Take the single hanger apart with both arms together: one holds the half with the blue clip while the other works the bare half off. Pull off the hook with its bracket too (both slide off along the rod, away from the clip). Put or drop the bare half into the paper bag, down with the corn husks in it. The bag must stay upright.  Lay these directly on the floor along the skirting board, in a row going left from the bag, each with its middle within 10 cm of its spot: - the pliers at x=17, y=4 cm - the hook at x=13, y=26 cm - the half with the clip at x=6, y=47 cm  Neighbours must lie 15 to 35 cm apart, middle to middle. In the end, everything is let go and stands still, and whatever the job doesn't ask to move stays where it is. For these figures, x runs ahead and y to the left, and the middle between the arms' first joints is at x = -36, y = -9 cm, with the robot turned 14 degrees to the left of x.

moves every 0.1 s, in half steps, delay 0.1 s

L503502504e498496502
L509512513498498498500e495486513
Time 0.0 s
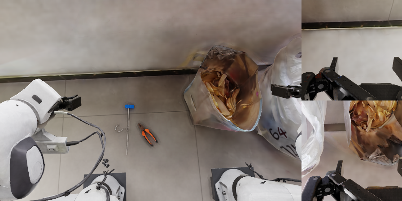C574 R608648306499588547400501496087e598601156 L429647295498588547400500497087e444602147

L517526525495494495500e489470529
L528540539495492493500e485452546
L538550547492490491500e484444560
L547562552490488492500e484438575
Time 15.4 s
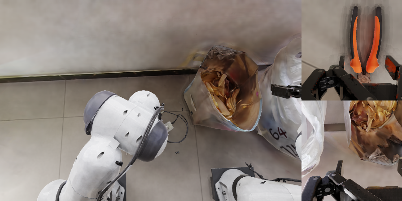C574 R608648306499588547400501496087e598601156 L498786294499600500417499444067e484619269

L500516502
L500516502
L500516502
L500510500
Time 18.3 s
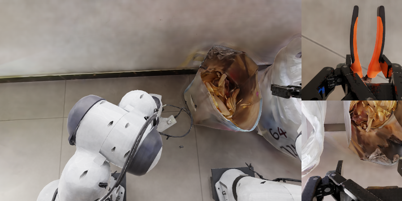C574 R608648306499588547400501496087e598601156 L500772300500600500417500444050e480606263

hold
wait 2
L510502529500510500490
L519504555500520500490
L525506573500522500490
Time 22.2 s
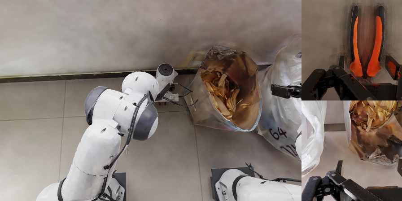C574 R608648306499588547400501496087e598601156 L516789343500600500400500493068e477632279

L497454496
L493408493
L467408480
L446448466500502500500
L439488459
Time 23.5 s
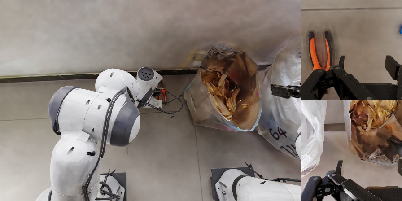C574 R608648306499588547400501496087e598601156 L491772329500600500400500496068e465612274

L453492477
L463492479
L458494472
L438492464502502500500
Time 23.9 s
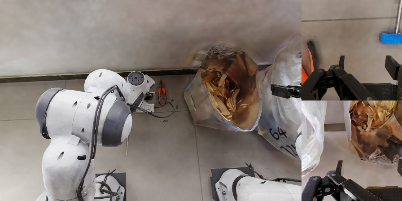C574 R608648306499588547400501496087e598601156 L481771323499600499400499498068e460608272

L452492475
L470494482
L476496484500502500500
L470496484
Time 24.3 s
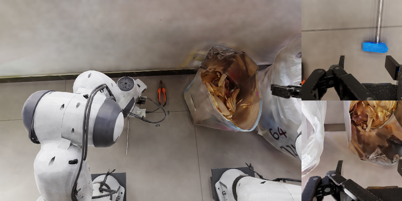C574 R608648306499588547400501496087e598601156 L473770319500600500400500499068e457606271

L471496485
L482496489
L488496492
L486496493500502500500
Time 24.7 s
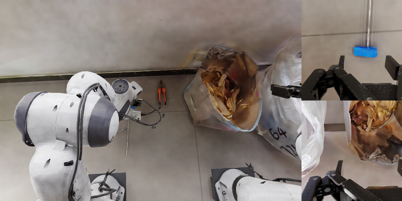C574 R608648306499588547400501496087e598601156 L468769316500600500400500499068e454605270

L484498493
L484498493
L489498494
L493496495
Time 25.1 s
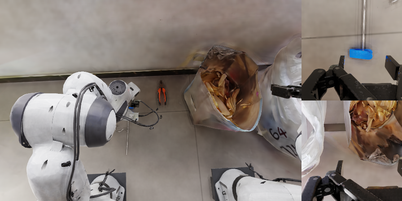C574 R608648306499588547400501496087e598601156 L465769314500600500400500500068e453604270

L496498499
hold
hold
hold
L498528490500500500460
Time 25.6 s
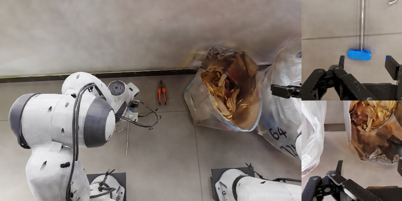C574 R608648306499588547400501496087e598601156 L465769314500600500400500500068e453606271

L496554480500498500460
L496566478502498500463
L498554492502498500472
L498538498500498500482
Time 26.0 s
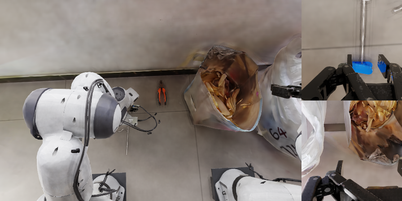C574 R608648306499588547400501496087e598601156 L464780310500600500400500499037e455612276

L500532500500500500490
L500530498
L500524498
L498518502
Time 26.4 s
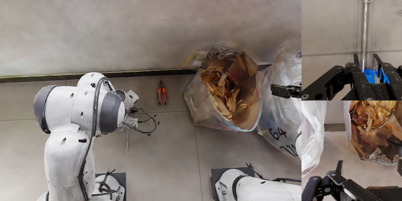C574 R608648306499588547400501496087e598601156 L464786309501600500400501499027e456618279

L501516504
L500516502
L500516502
L500516502
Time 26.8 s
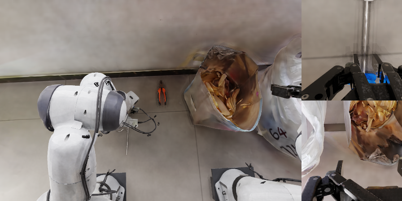C574 R608648306499588547400501496087e598601156 L464789309501600500400501499027e456621281

L500512502
L500506502
hold
hold
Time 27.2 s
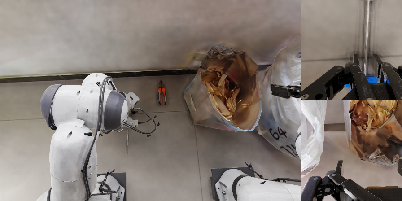C574 R608648306499588547400501496087e598601156 L464790309501600500400501499027e457622281

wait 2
L500500502500498502473
L500500500500498502473
L500500500500500500476
L500500500500500500485
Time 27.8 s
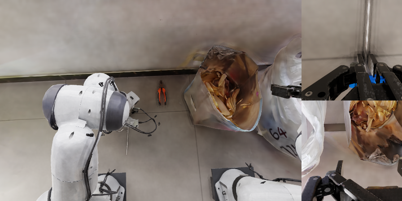C574 R608648306499588547400501496087e598601156 L464790309500600500400500499010e458622281

L498500500500500500494
hold
hold
hold
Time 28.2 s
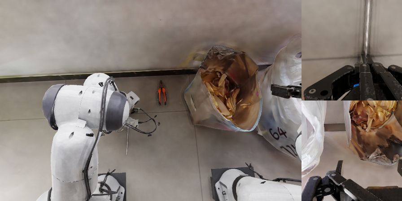C574 R608648306499588547400501496087e598601156 L464790309500600500400500499003e458622281

hold
hold
R486500501497498505460 L502470498496498499497
R471502500494498509460 L504440497492494500497
R464502501493496514460 L504420497489494498497
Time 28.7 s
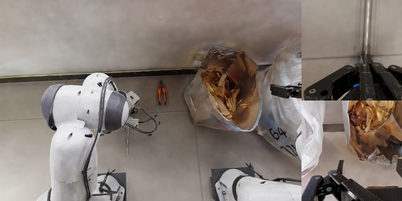C574 R607648306497589546400499496080e598601157 L464787309500600499400500497003e456620280

R462500502493496514460 L507424495487484498497
R460502502493496516468 L514434489487474496497
R467500500494498511477 L513452493489480498497
R468500502492496512486 L515446493489480498497
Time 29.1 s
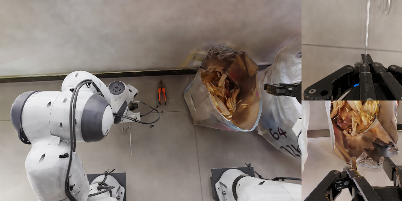C574 R599648306487590542401489493044e602598159 L466772309502600491401500484003e450606272

R461502500491496514495 L517442493487472496497
R466500503492496512500 L515446495491478496497
R466500503494496511500 L511444494491476496497
R457502500493496516500 L516448489489470494497
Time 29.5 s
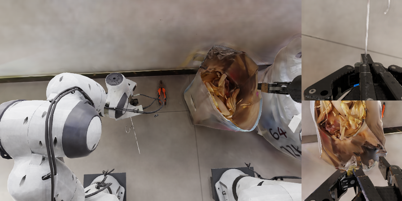C574 R591649306478591536402480492034e606595163 L468760308506599484406500465003e446596263

R447502500489494518500 L521436492486466493497
R450502504489496518500 L515430495486466493497
R449500502489496518500 L519438492486466491497
R449500500489494518500 L519440492487464488497
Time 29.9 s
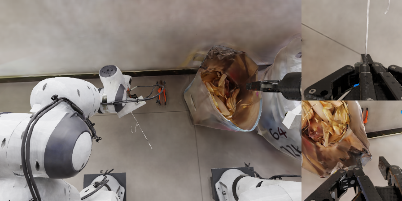C574 R580650306465589529406466490034e610592168 L471747306516596477418500442003e444590254

R449502500489494518500 L519438494489464488497
R450500504489496518500 L517436493490466490497
R450502504491496516500 L519436492490466490497
R449500502491494516500 L519436494491466487497
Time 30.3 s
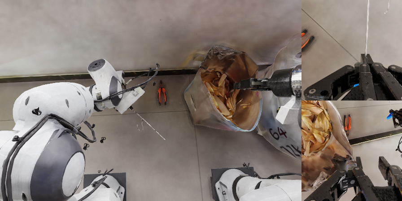C574 R570650306453586521412454490034e614589173 L474734305529593476437499423003e444584245

R449500502491494518500 L519436494493466485497
R451500502489494518500 L517438493493466485497
R452502504489494518500 L519438494493466487497
R448500504489494518500 L519438494495464487497
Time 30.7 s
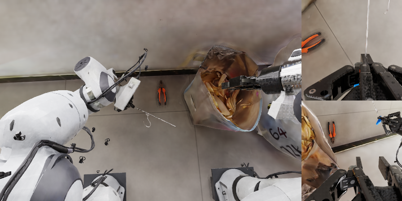C574 R561651306443581514418444491034e616586179 L477723305542589479456500410003e446580235

R445502503491496518500 L519438494497464484497
R444502503491496518500 L517438493497466484497
R445506503491496518500 L515438495497466484497
R452508504491494518500 L516440497499468486497
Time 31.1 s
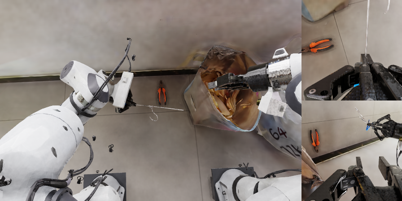C574 R548651306431572505427432493034e618583187 L481708304556582490484499401003e450576221

R470506504496496511500 L511464496500480492497
R478502502496498509500 L509470494500484492497
R480504502496498509500 L510472500500482492497
R478508500496496509500 L508466498500482492497
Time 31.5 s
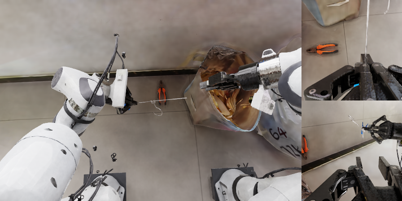C574 R542653306426567501433426494034e619581192 L482701304562579499499500400003e453575211

R480508504495498507500 L511472494501486494497
R488500502 L508484498501492496497
R490502502499498506500 L502496502
R488504500497498507500
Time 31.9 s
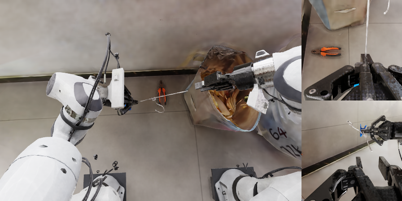C574 R539654306423564499436423495034e619580196 L483697303563577504505500400003e455575205

R486508501495498507500
R486508501497498507500
R486504501498498509500
R490504500497498507500
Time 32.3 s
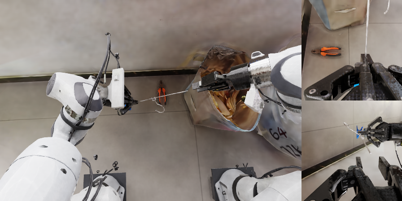C574 R537655306420560496440420496034e618579198 L484697303563577504505500400003e455575205

R496504501
hold
hold
hold
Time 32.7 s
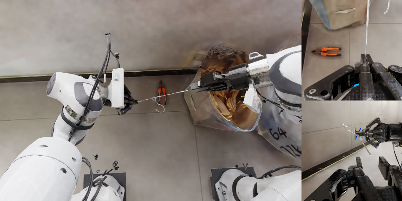C574 R536656306419559496441419497034e618579200 L484697303564577504506500400003e455575206

hold
R483508497
R468516494
R464524495
R473520499
R484512499
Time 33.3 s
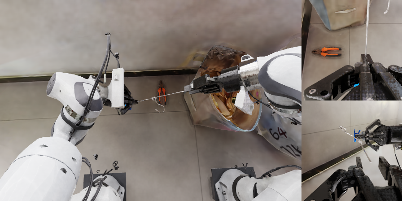C574 R530659305419559495441419497034e617578202 L484697303564577504506500400003e454575206

R485508499
R485508497
R487510498
R487510498
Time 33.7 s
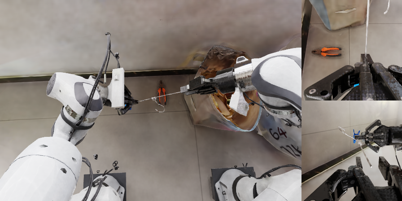C574 R528660305419559495441419497034e617578203 L484697303564577504506500400003e454575206

R487510498
R490506500
R496504501
hold
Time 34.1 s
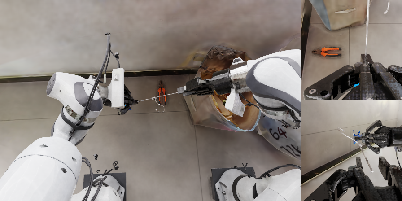C574 R526662304419559495441419497034e616578204 L484697303564577504506500400003e454575206

hold
hold
R500502500500500500466
R500502500500500500466
R498502500500500500469
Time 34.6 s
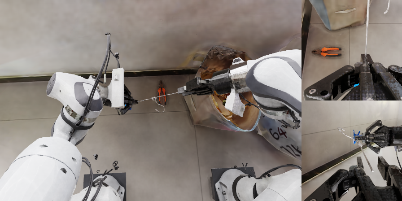C574 R526662305419559495441419497026e616578204 L484697303564577504506500400003e454575206

R498502500500500500478
R498502500500500500487
hold
R506496499
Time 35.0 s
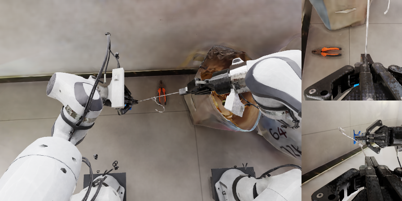C574 R526662305419559495441419497004e616578203 L484697303564577504506500400003e454575206

R512490500
R527480501
R537472503
R531478502 L491504498
R511490496 L497502496
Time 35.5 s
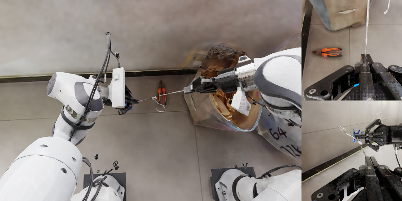C574 R531657305419558496442419496004e617578201 L483698303564577504506500400003e454575206

R495504495
hold
hold
hold
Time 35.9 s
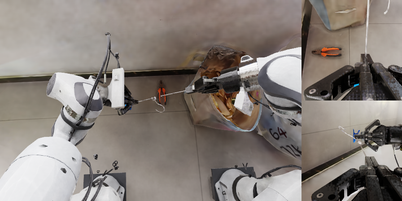C574 R531658305419559495441419497004e617579201 L484697303564577504506500400003e454575206

R511500506501500496496e498500500
R539502523504498489496e494498501
R582502541506498478496e487496505
R621504553506496470496e482494510
R654508555505496462496e480494510
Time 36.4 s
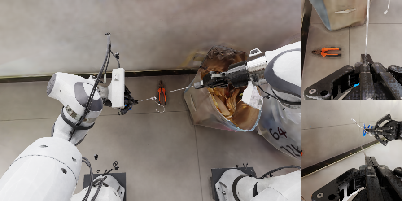C574 R542659311426568498433426493004e616578201 L484697303564577504506500400003e455575205

R675510549502500459496e480494514
R685510536500502457496e480494514
R675506520496504460496e486496511
R642502508494504469496e490496512
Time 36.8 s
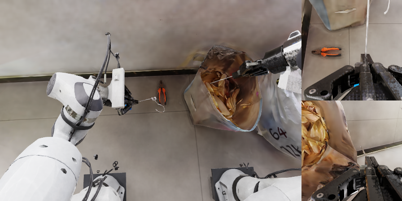C574 R583661321452588499412452493004e612577204 L484697303564577504506500400003e455575205

R586502503496502480496e494498511
R531500500498500492496e497498505
hold
hold
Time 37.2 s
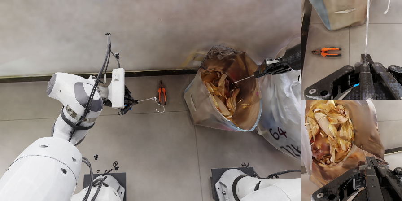C574 R594661321460592498409460495004e611577205 L484697303564577504506500400003e455575205

hold
hold
R500500498498500500530
R500500500500500500530
R500500502500500500528
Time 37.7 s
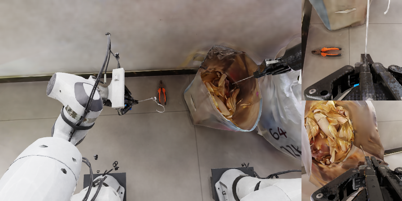C574 R594661321460591498409460495014e611577205 L484697303564577504506500400003e455575205

R500500502500500500520
R500500500500500500511
hold
hold
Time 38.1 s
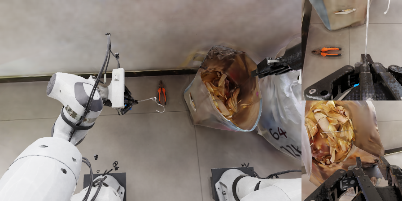C574 R594661321460592498409460495034e611577205 L484697303564577504506500400003e455575205

hold
hold
R490500500500496502500e500500502
R460502504505488507500e499500504
R418506510511480514500e498498511
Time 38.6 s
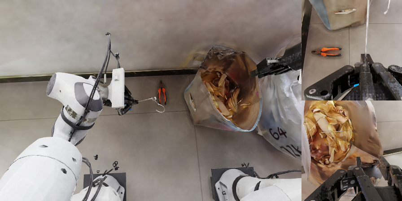C574 R592661321459591498409458492034e611577205 L484697303564577504506500400003e455575205

R380514514516472521500e495498515
R357518508519466525500e494496522
R341518499522464528500e492496522
R335516490526464529500e492498520
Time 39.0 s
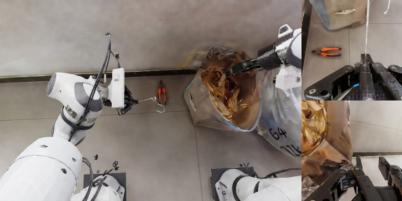C574 R567663322445584497422447467034e610576208 L484697303564577504506500400003e455575205

R335522480526466529500e490498520
R345526468526470527500e488498521
R357530459525472525500e485498519
R377532455525478522500e487498517
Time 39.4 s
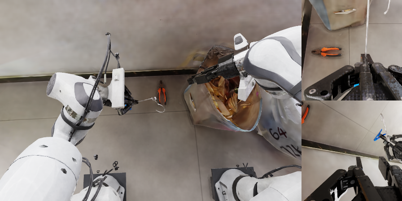C574 R529668315428570495449443436034e607575213 L484697303564577504506500400003e455575205

R397534453520482518500e487498515
R418534455519486513500e488498513
R437530460514490509500e490498510
R457524470511494506500e493500505
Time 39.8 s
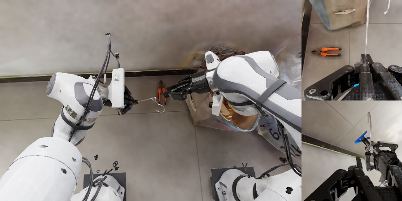C574 R511674306422563495463448423034e605575215 L484697303564577504506500400003e455575205

R478516482507496503500e495500505
R493508495e498500502
hold
hold
